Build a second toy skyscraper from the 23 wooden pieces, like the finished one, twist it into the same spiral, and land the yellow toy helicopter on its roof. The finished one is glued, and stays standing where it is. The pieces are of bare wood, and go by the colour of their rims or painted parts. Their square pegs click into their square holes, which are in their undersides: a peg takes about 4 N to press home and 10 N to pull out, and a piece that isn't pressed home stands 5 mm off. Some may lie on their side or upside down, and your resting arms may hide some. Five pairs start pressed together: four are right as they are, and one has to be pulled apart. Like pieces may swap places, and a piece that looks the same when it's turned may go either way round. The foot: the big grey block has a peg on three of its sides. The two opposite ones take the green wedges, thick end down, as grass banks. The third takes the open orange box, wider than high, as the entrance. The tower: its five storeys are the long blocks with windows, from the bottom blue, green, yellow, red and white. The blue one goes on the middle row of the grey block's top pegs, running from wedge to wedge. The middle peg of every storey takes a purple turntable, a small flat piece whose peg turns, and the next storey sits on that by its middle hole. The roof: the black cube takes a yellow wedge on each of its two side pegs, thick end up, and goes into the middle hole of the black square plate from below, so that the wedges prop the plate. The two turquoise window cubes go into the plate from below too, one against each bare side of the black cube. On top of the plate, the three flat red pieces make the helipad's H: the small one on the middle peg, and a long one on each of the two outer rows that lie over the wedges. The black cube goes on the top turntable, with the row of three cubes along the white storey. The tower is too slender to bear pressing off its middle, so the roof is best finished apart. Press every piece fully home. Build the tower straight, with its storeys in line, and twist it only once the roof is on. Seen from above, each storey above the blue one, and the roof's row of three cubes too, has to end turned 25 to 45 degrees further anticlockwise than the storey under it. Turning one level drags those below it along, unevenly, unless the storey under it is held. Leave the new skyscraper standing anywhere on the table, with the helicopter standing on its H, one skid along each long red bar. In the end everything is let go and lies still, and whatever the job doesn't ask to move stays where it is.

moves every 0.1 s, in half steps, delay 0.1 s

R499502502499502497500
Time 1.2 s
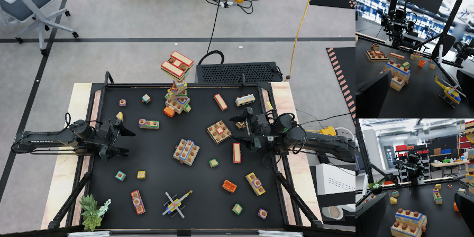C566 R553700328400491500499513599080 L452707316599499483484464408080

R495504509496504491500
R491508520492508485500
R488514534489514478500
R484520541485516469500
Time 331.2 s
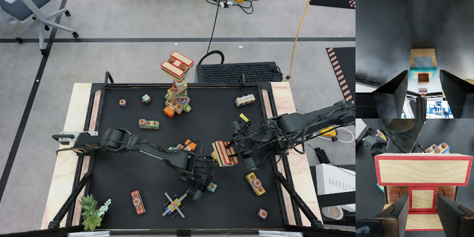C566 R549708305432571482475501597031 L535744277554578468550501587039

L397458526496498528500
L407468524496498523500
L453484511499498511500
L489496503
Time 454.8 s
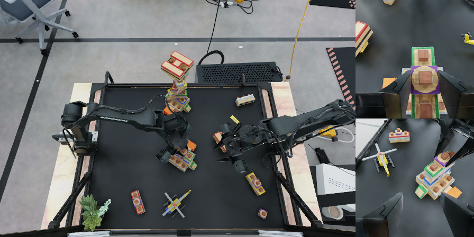C566 R536705301426564480474500597045 L507721309554575462441501419031

L493518501501500507490
L493510501502500505490
L493510501502498505490
L495508502502498505490
L495510502
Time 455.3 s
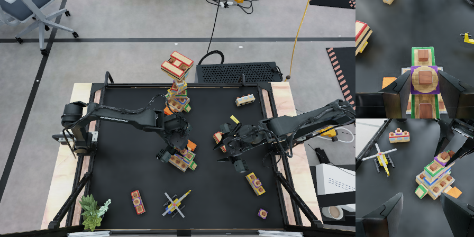C566 R536705301426564480474500597045 L506721309553576462441501419031

L496510503
L495512504
L496512500
L496512500
L497512501
L496512503
L496512503
L497512501
L496512500
L496510503
L496514500
L497512501
L496514500
L495512502
L497512501
L498512504
L496512503
L496510503
L496510500
L497510501
L496514500
L497510501
L496514503
L496510503
L497510501
L496510500
L496512503
L496512503
L496512500
L496510503
L497510501
L496512503
L496512503
L496510500
L498508504
L497510501
L497512501
L497512501
L497512501
L495504502
L492494502502500505490
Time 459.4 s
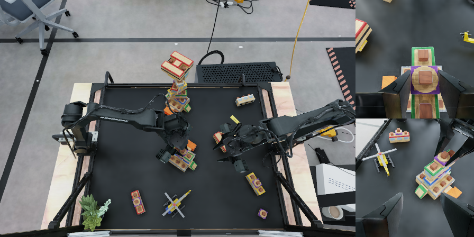C566 R536705301426564480474500597045 L506721309553576463442501419031

L494488503
L498482499
L501490498
L500494500
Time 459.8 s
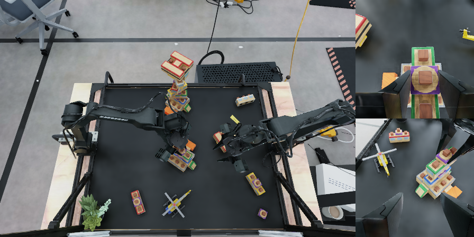C566 R536705301426564480474500597045 L505720310550579464442499418031

hold
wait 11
L500502500497500494490
L497504501494500490490
L498504499496500491490
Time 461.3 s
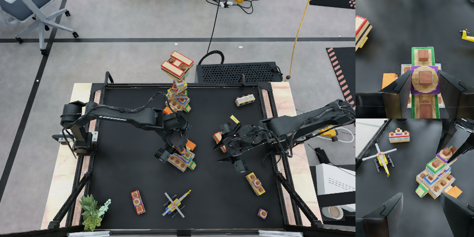C566 R536705301426564480474500597045 L505720310553576463442500418031

L500504500
L500506500
L499508497
L498510499
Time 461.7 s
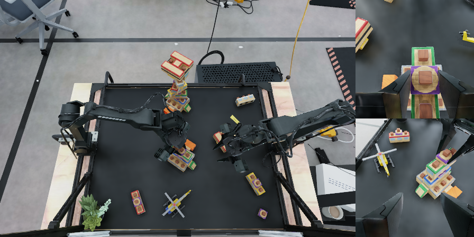C566 R536705301426564480474500597045 L505721310554575462442500418031

L500510500
L501510503
L499512497
L500510500
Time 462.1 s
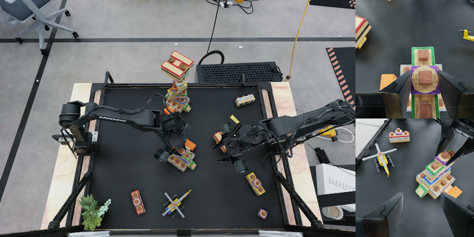C566 R536705301426564480474500597045 L505723309554575462442500418031

L500508500
L500510500
L500512500
L498510499
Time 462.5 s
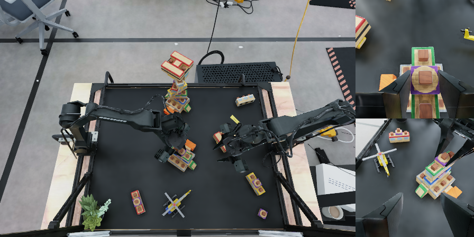C566 R536705301426564480474500597045 L505724309554575462442501418031

L498512499
L498512499
L498510499
L498508499
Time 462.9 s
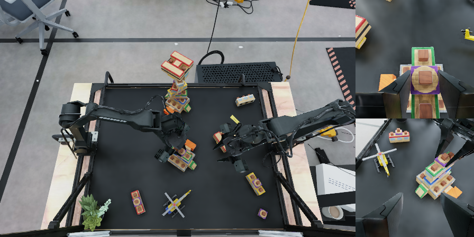C566 R536705301426564480474500597045 L505724309555574462442501418031

L500506500
L498508499
L498504499
L500498500
L499496497
L498496499
L498496499
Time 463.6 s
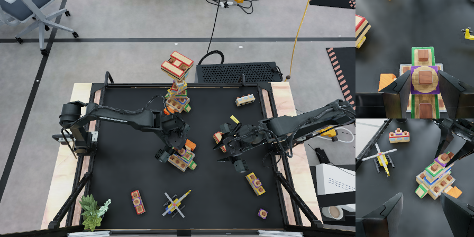C566 R536705301426564480474500597045 L505724309554575462442500418031

hold
hold
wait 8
L500500500500500500516
L501500498500500500516
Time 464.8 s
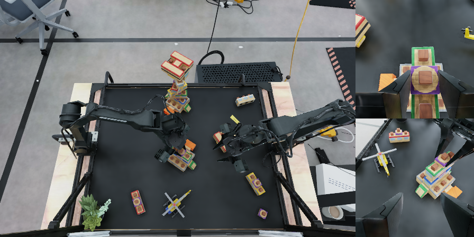C566 R536705301426564480474500597045 L504724309554575462442500418031

L501498498500500500514
hold
hold
hold
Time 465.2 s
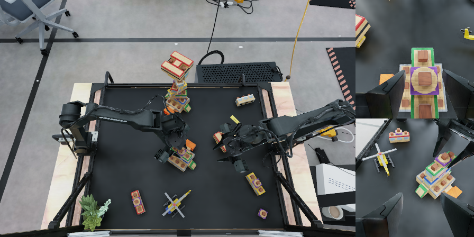C566 R536705301426564480474500597045 L504724309554575462442500418045

hold
L494492506
L485484510
L485488510
L486484508
L485482508
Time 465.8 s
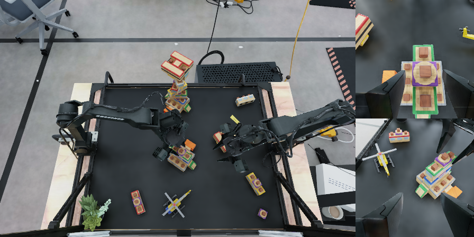C566 R536705301426564480474500597045 L502720311554575462443500418045

L485482508
L484482509499494497500
L479486509499486497500
L476488507497484496500
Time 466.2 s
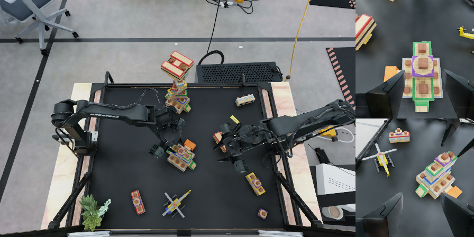C566 R536705301426564480474500597045 L498717313556575464446500416045

L474488506497484496500
L481492506499488497500
L480492507499488497500
L477490508499486497500
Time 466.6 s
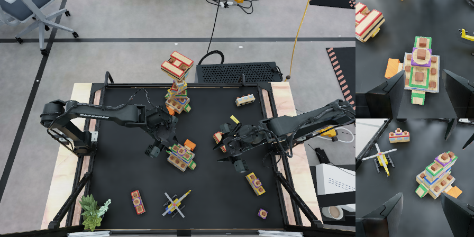C566 R536705301426564480474500597045 L494715315561573470455501411045

L473490508497484496500
L476488507497484496500
L483494507498490499500
L482492504498490499500
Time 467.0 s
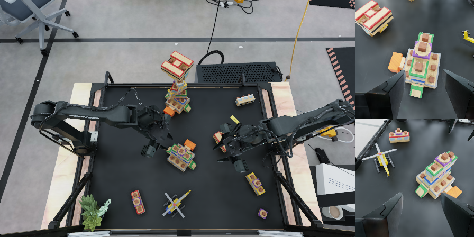C566 R536705301426564480474500597045 L490713316565571475464501407045

L478490506499486497500
L473490508497484496500
L474488511497484496500
L481494506498488499500
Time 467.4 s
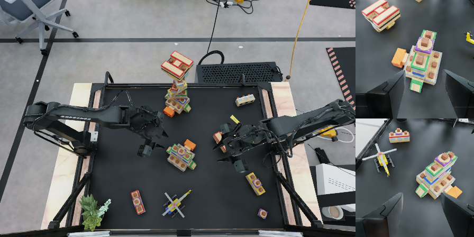C566 R536705301426564480474500597045 L485711318569570481473501404045

L484492505498488499500
L481492506499490497500
L480492507499488497500
L483492507499488497500
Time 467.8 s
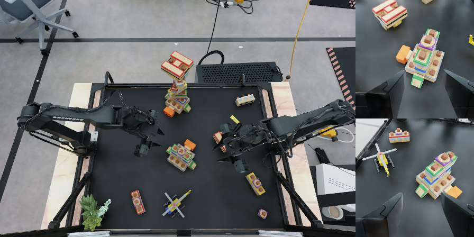C566 R536705301426564480474500597045 L482709319572568486481501402045

L484494505499490497500
L485496503498492499500
L489496503498494499500
L489498503500494500500
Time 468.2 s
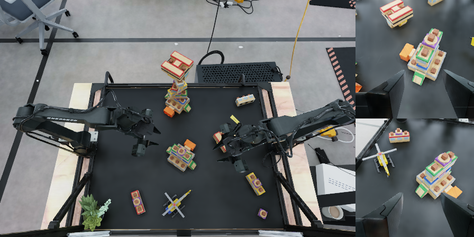C566 R536705301426564480474500597045 L479707320573567490487500401045

L489496503500494500500
L491496504498494499500
L492498502498494499500
L490498501500494500500
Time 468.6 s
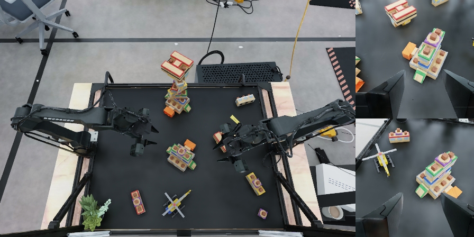C566 R536705301426564480474500597045 L477707321574567493491500400045

L490496501500494500500
L491496504499494497500
L492498502
L490498501498494499500
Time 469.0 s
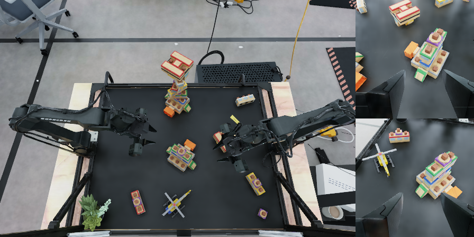C566 R536705301426564480474500597045 L476706321575566496495500400045

L492496502500494500500
L490498501500494500500
L491496504498494499500
L495496502
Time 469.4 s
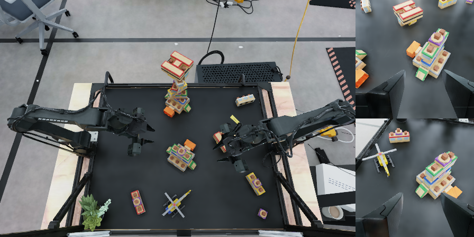C566 R536705301426564480474500597045 L474705322576565499499500400045

hold
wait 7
R504504497503496499500
R513512489507486495500
R527526476515474490500
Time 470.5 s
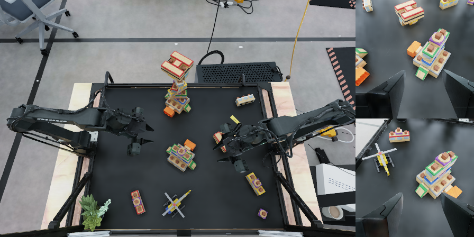C566 R537706301428566479472499596045 L474705322576565499499499400045

R541536463522460485500
R553546458526450482500
R566546454525440479500
R577548455525434479500
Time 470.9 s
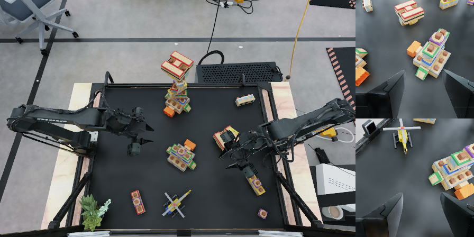C566 R548714293444577469441490580045 L474705322576565499499499400045

R585546457522430480500
R587542461519428481500
R588536468517430482500
R587530474513434484500
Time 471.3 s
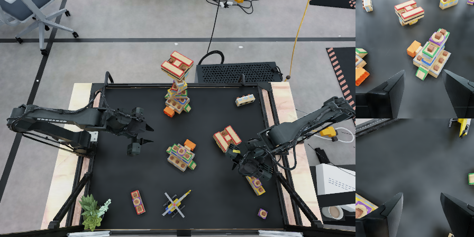C566 R565722286473588460409491541045 L474705322576565499499499400045

R580524482508442486500
R565516485504452489500
R550510491503464490500
R530504496502478496500
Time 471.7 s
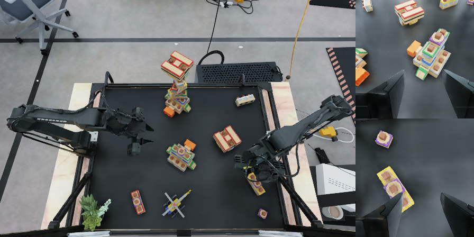C566 R579725283495590458400498507045 L474705322576565499499499400045

R510500499501492498500
hold
hold
hold
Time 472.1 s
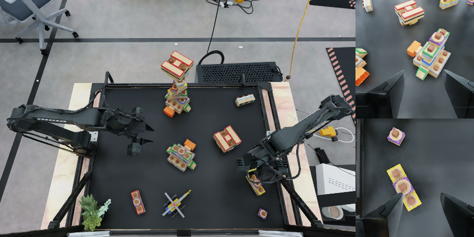C566 R580725283497591458400498504045 L474705322576565499499499400045

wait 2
R503506499502494501500
R508520498506478501500
R516538495511458501500
R523550496511444501500
R525550496511440501500
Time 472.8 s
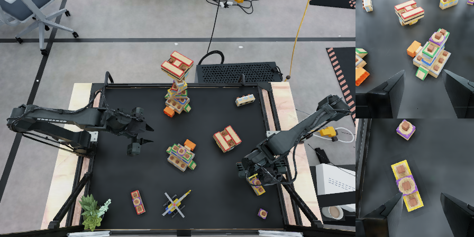C566 R583731282506593463402498479045 L474705322576565499499499400045

R524544497509448500500
R516528500505466498500
R506512501503486499500
R501504503
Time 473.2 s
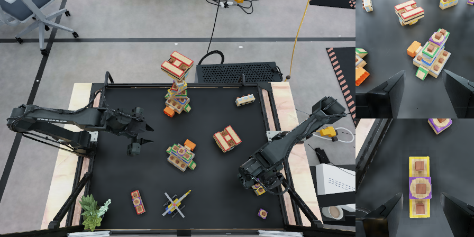C566 R586737282515594470411500455045 L474705322576565499499499400045

R500502500
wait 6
R504524497
R502544492
R505554491
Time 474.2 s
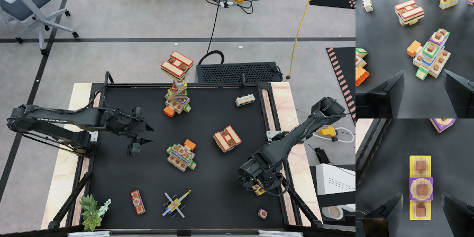C566 R586742281515594470411500455045 L473705322576565499499499400045

R505550491
R503536495
R501522498
R501512498
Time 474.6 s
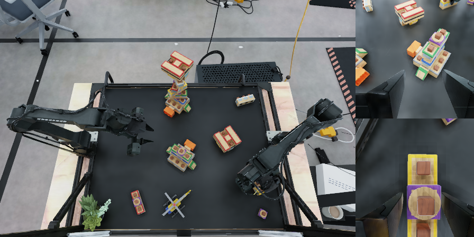C566 R587749280515594470411500455045 L473705322576565499499499400045

R500506500
R500504500500500500460
R500502500498500499460
R501500498500500500468
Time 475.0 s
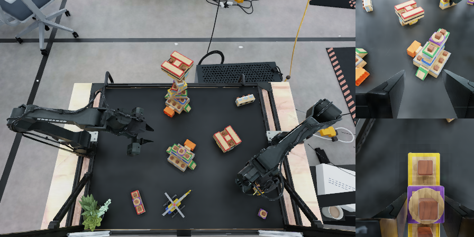C566 R587750279515594469411500455031 L473705322576565499499499400045

R500500500500500500470
R502502501500500500470
R502500501500500500470
R502472501
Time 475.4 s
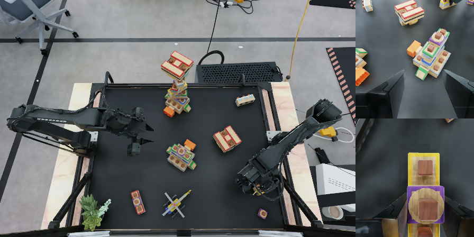C566 R587750279515594469411499455031 L473705322576565499499499400045

R504444502
R500424500
R502420501
R499416502
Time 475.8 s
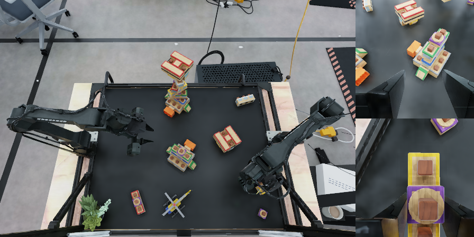C566 R587737279515594470411500455031 L473705322576565499499499400045

R502418501
R500450500
R500484500
hold
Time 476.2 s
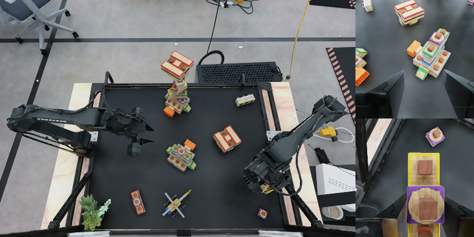C566 R587727279515594469411499455031 L473705322576565499499499400045

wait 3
R500498500
R495496502501506498490
R485494499504512497490
R475490500505520498490
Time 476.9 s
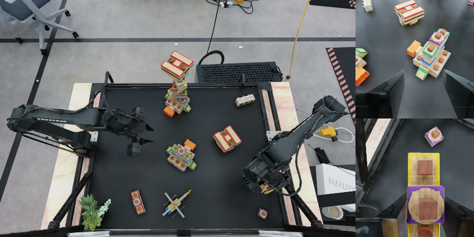C566 R585726279515594470409501459031 L473705322576565499499499400045

R468490501507528499490
R461486501507532499490
R453484502508538498490
R448484504508544498490
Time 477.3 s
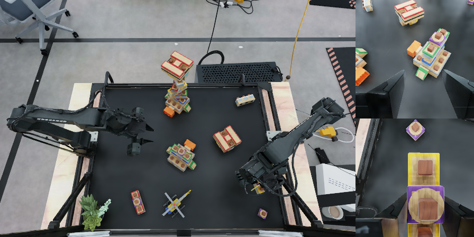C566 R578724279509596472402503479031 L473705322576565499499499400045

R443482503508548498490
R439480508509552500490
R433478509509556500490
R431480515508560498490
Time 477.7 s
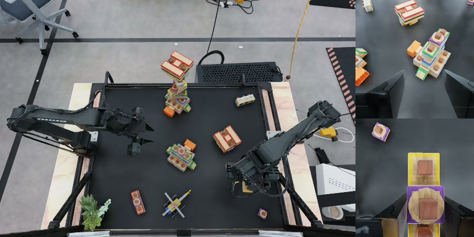C566 R564720281500598478402504520031 L473705322576565499499499400045

R428480515507562499490
R425480521506564501490
R424482522506568501490
R422482526505568503490
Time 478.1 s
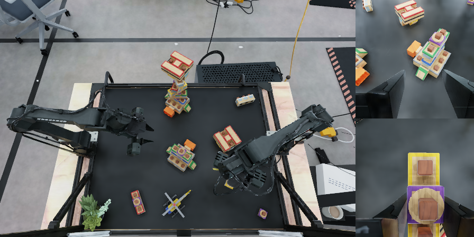C566 R549717285491598485421502561031 L473705322576565499499499400045

R422482530505570503490
R424482534504570505490
R425482537502568505490
R427484538501568507490
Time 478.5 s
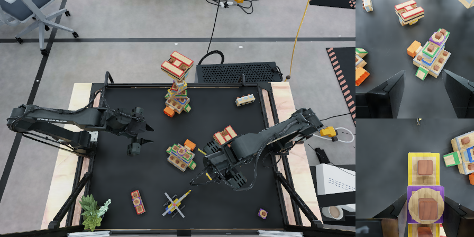C566 R536714291484599494453498588031 L473705322576565499499499400045

R432486541501566507490
R436488542502564508490
R439492544500562509490
R442490544499560511490
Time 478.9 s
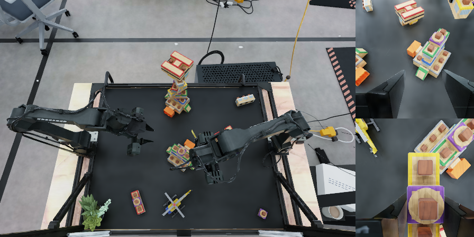C566 R522713299478598503497496600031 L473705322576565499499499400045

R447492544499558511490
R451492539499552511490
R458492539499546511490
R464494537498542508490
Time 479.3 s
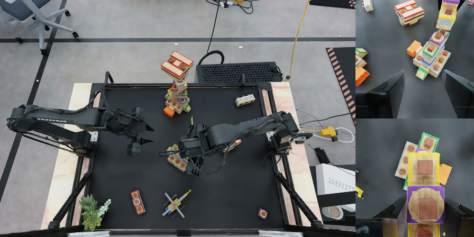C566 R512711307474596512533497594031 L473705322576565499499499400045

R470494534499538506490
R474494527498530508490
R479498523501524507490
R487498516500518504490
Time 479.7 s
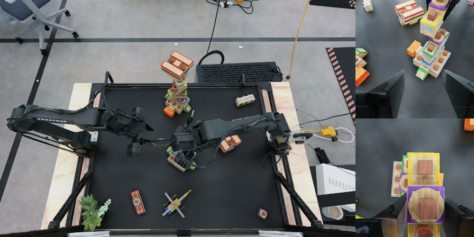C566 R507711313473595517553500585031 L473705322576565499499499400045

R491498509499510502490
R497498505
hold
hold
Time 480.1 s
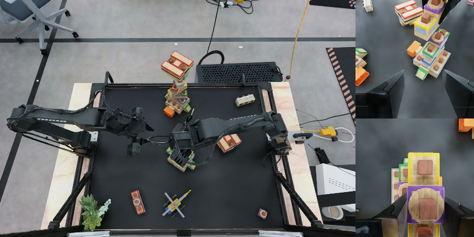C566 R506711314473595518557500582031 L474705322576565499499499400045

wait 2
R489508483
R479512472
R481512472
R491510488
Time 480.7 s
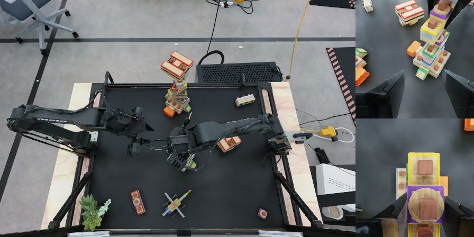C566 R503713310473595518557500582031 L474705322576565499499499400045

R496510500
R500510500
R500510500
R497504501
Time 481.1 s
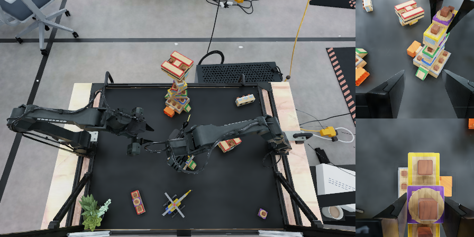C566 R503715310473595518557500582031 L474705322576565499499499400045

R500508500
R500508500
R499508502
R500510500
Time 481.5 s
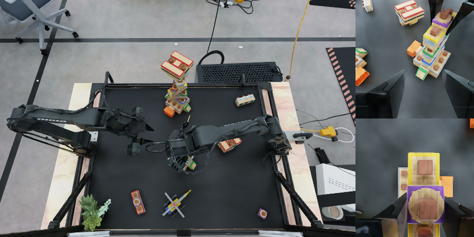C566 R503716310473595518557500582031 L473705322576565499499499400045

R500512500
R499510502
R501512503
R501514498
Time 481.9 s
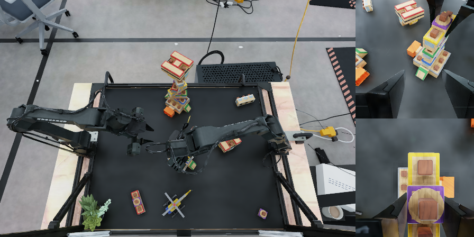C566 R503718310473594518557500582031 L473705322576565499499499400045

R500512500
R500506500
R500506500
R499506502
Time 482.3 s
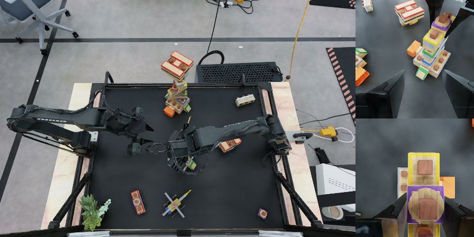C566 R503718310472594518557501582031 L473705322576565499499499400045

R499506502
R499502502
R500498500
R501498498
R500496500
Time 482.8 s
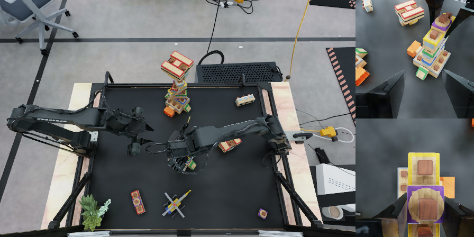C566 R503718310473595518557500582031 L473705322576565499499499400045

hold
hold
hold
hold
